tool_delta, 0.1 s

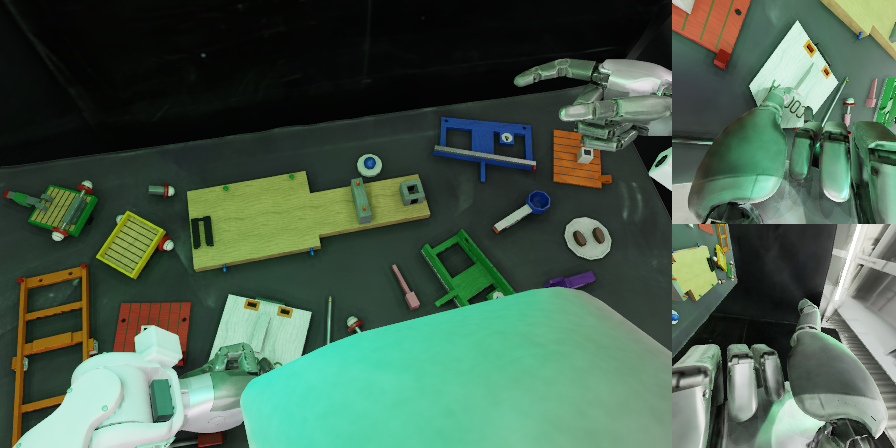R 246 486 370, -96 13 -24, 13 -56 -82, 95, tips -61 -42 198, -63 -158 198, -25 -78 97, -5 -81 91, 14 -86 82. L -129 750 129, 15 68 71, 98 0 -22, 32, tips -47 75 196, -47 116 197, -27 76 99, -5 78 94, 13 84 84. Camera 799, 0 91 42, 100 0 0

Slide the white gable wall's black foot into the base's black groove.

R500500500 L500501507500500500499
